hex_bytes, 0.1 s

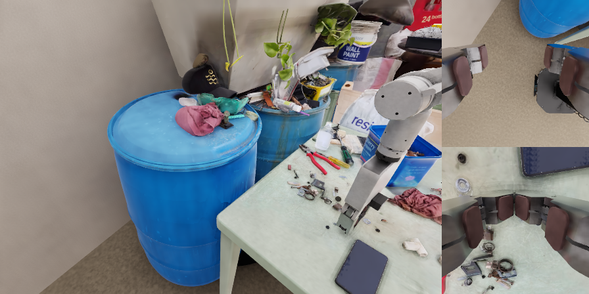R 385 574 393, 0 100 1, -83 1 -56, 12. L -511 307 212, 2 96 30, 100 -2 0, 102. Base. Camera 578, 0 56 83, 100 0 0

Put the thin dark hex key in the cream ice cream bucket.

8048137FF7FA7FE823E10800800800800800800000800800800
